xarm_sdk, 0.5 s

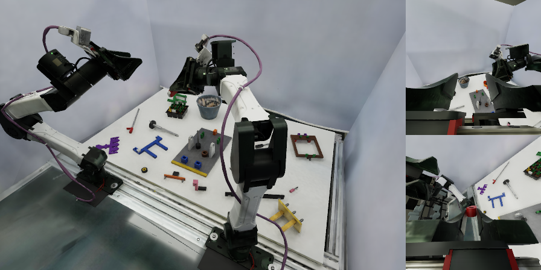R 242 49 368, 4 98 -22, 77 -16 -61, 25. L 186 171 468, 86 -31 40, -35 -94 3, 76. Camera -290 -340 692, 68 37 -63, 47 -88 -1
right.set_servo_cartesian([242.2, 49.1, 368.1, -109.4, -49.4, 12.9])
right.set_gripper_position(243)
left.set_servo_cartesian([186.1, 171.0, 468.2, 3.8, -66.2, 156.3])
left.set_gripper_position(729)

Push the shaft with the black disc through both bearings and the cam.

right.set_gripper_position(0)
left.set_servo_cartesian([251.7, 150.9, 419.8, 43.6, -79.7, 120.6])
left.set_gripper_position(733)
